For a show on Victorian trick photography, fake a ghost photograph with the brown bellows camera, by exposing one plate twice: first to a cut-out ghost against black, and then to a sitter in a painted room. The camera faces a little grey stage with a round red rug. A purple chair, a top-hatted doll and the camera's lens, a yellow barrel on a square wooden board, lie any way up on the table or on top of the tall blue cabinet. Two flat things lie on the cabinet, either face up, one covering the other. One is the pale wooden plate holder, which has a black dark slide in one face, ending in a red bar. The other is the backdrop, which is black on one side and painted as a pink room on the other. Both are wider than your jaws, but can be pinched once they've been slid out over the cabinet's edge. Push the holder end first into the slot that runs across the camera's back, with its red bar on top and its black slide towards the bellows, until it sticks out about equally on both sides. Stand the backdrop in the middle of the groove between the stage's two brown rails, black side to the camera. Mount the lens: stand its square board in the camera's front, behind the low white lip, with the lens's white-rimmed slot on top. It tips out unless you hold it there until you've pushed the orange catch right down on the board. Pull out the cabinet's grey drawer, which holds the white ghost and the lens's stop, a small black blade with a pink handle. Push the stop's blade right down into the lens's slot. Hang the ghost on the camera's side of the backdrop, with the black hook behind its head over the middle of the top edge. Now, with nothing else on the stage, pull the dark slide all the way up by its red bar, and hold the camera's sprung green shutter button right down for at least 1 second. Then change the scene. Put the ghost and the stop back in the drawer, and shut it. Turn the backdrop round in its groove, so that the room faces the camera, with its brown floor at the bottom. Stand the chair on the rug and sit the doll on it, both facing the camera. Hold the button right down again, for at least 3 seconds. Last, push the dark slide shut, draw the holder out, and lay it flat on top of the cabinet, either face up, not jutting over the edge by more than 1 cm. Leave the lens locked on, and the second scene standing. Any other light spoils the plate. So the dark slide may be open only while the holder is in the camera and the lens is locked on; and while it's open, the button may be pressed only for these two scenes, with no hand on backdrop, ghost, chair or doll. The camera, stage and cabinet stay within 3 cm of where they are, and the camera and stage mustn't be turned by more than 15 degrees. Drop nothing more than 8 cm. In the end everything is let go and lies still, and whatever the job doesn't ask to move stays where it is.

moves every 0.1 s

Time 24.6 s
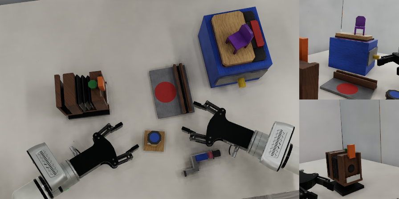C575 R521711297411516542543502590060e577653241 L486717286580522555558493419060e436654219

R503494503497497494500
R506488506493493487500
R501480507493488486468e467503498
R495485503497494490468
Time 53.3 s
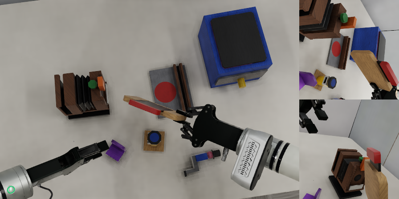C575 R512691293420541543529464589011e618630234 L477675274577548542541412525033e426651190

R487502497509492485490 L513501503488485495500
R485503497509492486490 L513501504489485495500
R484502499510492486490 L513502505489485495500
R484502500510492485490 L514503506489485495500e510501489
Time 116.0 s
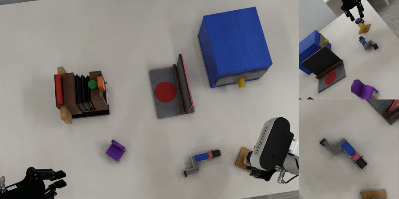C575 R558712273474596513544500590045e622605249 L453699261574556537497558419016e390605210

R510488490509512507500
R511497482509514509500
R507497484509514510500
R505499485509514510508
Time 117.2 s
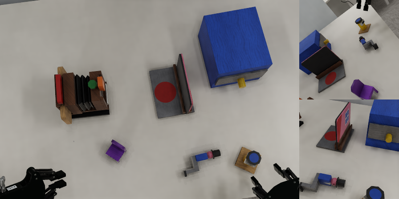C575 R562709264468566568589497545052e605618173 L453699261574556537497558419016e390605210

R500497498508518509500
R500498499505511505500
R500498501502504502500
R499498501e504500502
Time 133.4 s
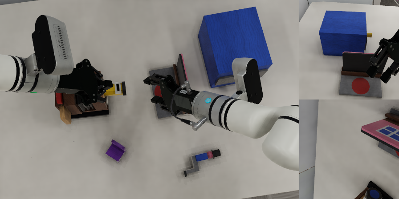C575 R500695308436566539533570437044e596644245 L479684306566573515522499403000e409605247

R526483500503489487492 L512488472503499485500
R519488500502492490495 L510494477502499489500
R518488503503492491500e509482514 L512494477502499489500
R519491500502490490500e508482514 L516491474503499487500
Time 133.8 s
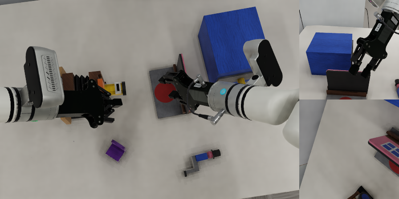C575 R509690308442574534551566445038e602635253 L485680296578560517522500402000e401611237

R517492500502492492500 L513494475502499488500
R519493501502491490500 L506497488501499493500e496515484
R523493501502488487500 L502498499
R525493505503487486500 L501498501
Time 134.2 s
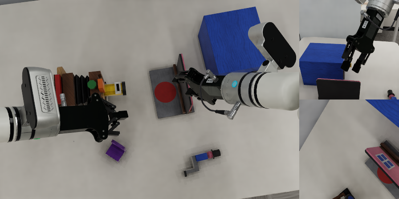C575 R517687308449582528569558456038e604626259 L487680291582554519522499403000e399616230

R525496505503488487500 L500498501
R525500505502488487500 L500498501
R525503504502488486500 L500498501
R525504505502488486500e495489510
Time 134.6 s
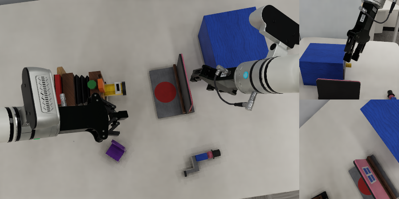C575 R527687310461589523585544473038e604618265 L487680291583553519522499403000e399616230

R524506504501487486500e494492509
R524509504500487487500
R523510504501487487500
R526512506501488487500
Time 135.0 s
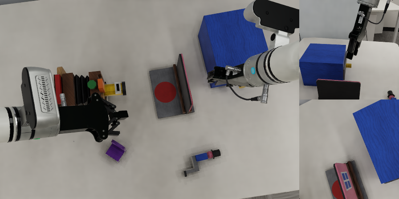C575 R537691312475595518596527491038e602615268 L487679291583553519522499403000e399616230

R526513507501487487500
R525514506500488488500
R521513505499490490500
R517511504499492492500
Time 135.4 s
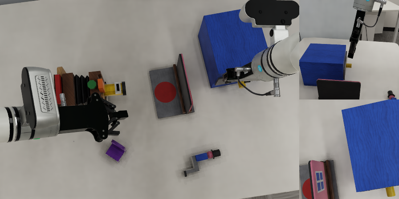C575 R547697315488598515599511507038e599613270 L487679291583553519523499403000e399616230

R513510503500494494500
R510508502500495495500e495506501
R508507501499496496500
R506507500499497497500
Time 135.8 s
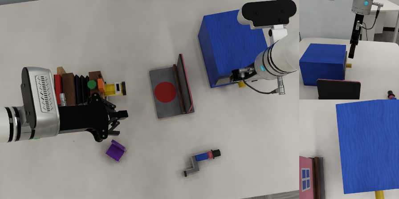C575 R551700316494599514599505514038e598614271 L487679291583553519523499403000e399616230

R506505500500497497500
R505504501500497498500
R504504501500497498500
R504504501499498498500
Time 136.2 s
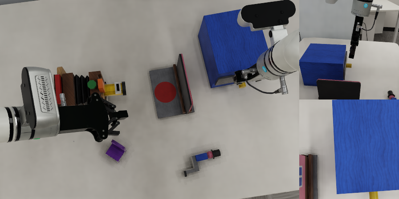C575 R554701316496599514598501517038e597614271 L487679291583553519523499403000e399616230

R503504501499498498500
R502502500
R500501498
hold
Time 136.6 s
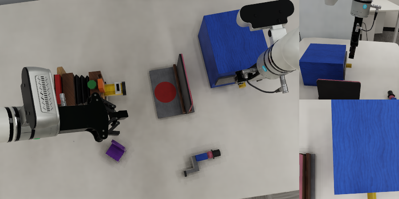C575 R554702316497599513598500519038e596614271 L487679291583553519523499403000e399616230

hold
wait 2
R500516502
R499530504
R498527501
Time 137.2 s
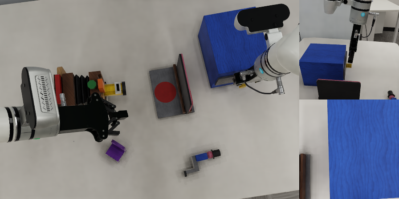C575 R555709317498599513598500519038e595617271 L487679291583553519523499403000e399616230

R497522501
R498523503
R499519501
R497512500
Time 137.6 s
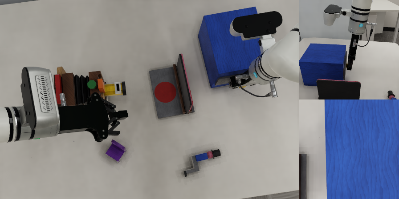C575 R554716318498599513598500519038e592621271 L487679291583553519523499403000e399616230

R498505501500500500462
R499502500500500500462
R499500500500499500476
R500500500500499500486
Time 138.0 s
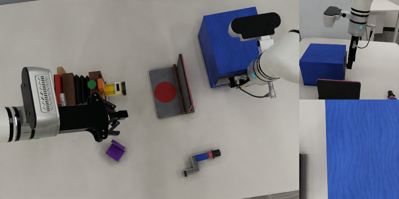C575 R554717318498599513598500519016e592622270 L487679291583553519523499403000e399616230

R500500500500500500485
R500500500500500500485
R502500489
R504500478
